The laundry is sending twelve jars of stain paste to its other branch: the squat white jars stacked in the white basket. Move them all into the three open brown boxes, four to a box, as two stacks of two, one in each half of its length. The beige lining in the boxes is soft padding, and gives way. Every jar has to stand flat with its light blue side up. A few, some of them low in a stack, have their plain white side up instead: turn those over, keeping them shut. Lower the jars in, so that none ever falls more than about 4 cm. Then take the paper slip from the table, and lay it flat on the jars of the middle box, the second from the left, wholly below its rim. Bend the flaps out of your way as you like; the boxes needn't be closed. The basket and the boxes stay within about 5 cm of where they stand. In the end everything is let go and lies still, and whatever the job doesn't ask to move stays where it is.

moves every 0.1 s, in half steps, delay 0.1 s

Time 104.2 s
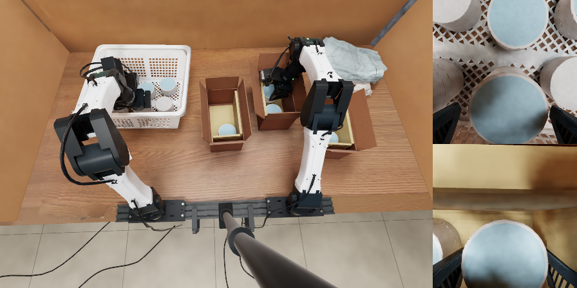C570 R556685378462593498494499600072 L419678357497596529600501507090

R493508490
R495510490
R495510490
R495508490
R495508492
R495508492
R495508492
R495506492
R495508492
R495508492
R495508492
R495506492
R495508492
R496506494
R496506494
R496504494
R496506494
R496506494
R496504494
R496504494
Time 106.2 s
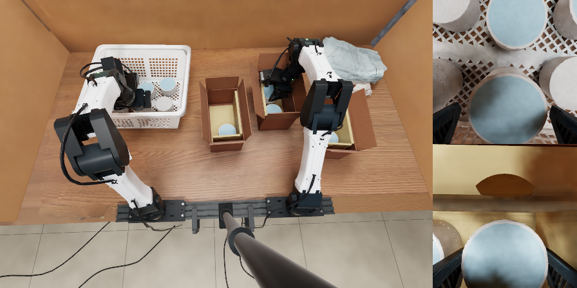C570 R555686378462593497494500600072 L419678357498596529600500507090

R496504496
R496504496
R496504496
R496504496
R496504496
R498504496
R498504496
R500504496
R500504496
R500504498
R500504498
R500498502500500500514 L498484506502500502460
R501492508504502500508 L497470514508500503460
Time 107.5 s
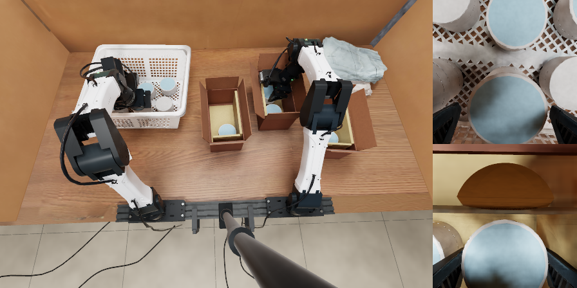C570 R555686378462593497494501600072 L419678357498596529600500507081

R501472512506500500506 L495442516510500505460
R503452514506500500500 L495416516514498505460
R505420516510500501500 L497380512514498505460
R509402515512500501500 L497348512519498507490
R507378514518500501500 L497316510523498508490
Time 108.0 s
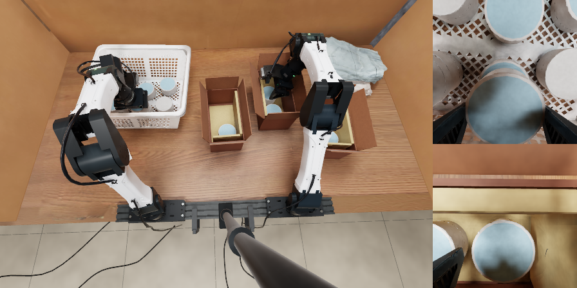C570 R555677378462593497495501600080 L420672354500597523600499507071

R505404514518498501500 L495344516527498508490
R505394512524498502500 L497338510527500510490
R504368504532498504500 L502342496519500507490
R506332504546498505500 L506330494517500507490
R506354502540498503511 L502364506523500508490
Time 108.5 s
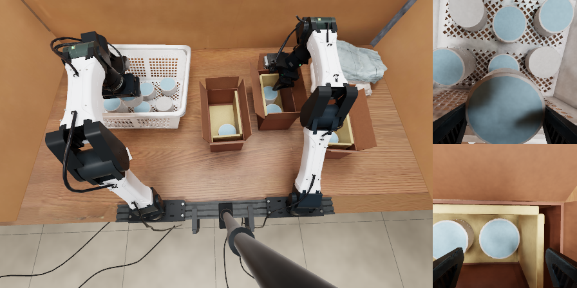C570 R555663379462592504495493600080 L421651352499597525600499507071

R508360499540500503511 L516408501521510507490
R508380497536500503506 L535442482510518505490
R510404493526500504500 L554462472508530505490
R510418495522500504500 L572478469510540503490
R510436497518498503500 L560482472510534503490
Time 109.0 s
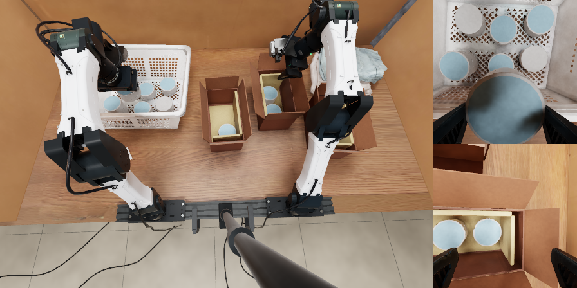C570 R554644379460589520495476597090 L424643351500596527600500499071

R510448495516498501500 L562486468508538501490
R510454497514498501500 L567486461508542501490
R510456495514500501500 L556478468510534501490
R510474497508500501500 L560466464514538501490
R510494495502500502500 L563464455514540501490
